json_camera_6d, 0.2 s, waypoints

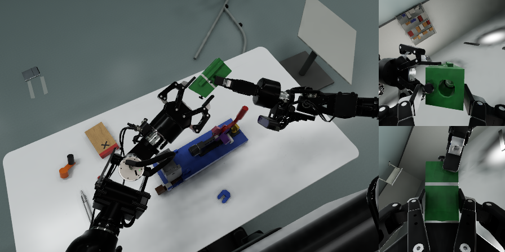R 72 -120 664, -97 -23 -10, 5 21 -98, 51. L 33 -97 655, 67 -73 14, -71 -68 -17, 64. Camera 847, 0 -45 -89
{"right": {"position": [0.072, -0.120, 0.664], "rotation": [-0.248, 0.950, 0.191, 0.048, 0.210, -0.977], "gripper": 0.051}, "left": {"position": [0.033, -0.097, 0.655], "rotation": [-0.215, -0.013, 0.977, -0.713, -0.681, -0.166], "gripper": 0.064}}

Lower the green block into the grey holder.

{"right": {"position": [0.072, -0.120, 0.664], "rotation": [-0.248, 0.950, 0.191, 0.048, 0.210, -0.977], "gripper": 0.012}, "left": {"position": [0.034, -0.098, 0.654], "rotation": [-0.216, -0.015, 0.976, -0.713, -0.681, -0.168], "gripper": 0.059}}
